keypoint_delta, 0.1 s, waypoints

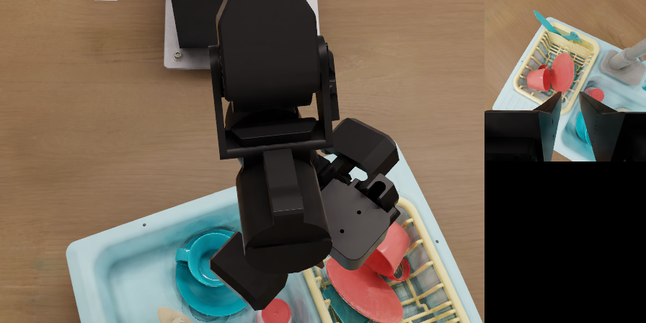R 78 595 140, 34 89 -29, -68 3 -73, 23. Camera 787, 0 93 36, 100 0 0

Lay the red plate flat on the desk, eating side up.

R504506490504500506498501500
